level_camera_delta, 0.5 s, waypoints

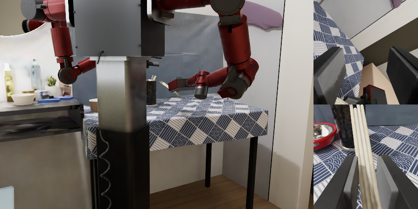R 100 169 1399, -43 34 84, 89 1 46, 17. L 7 10 1502, 94 14 30, 28 -82 -50, 41. Camera 295, 0 18 98, 100 0 0

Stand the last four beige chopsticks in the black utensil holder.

R469418488524499515494 L500500500500500500499
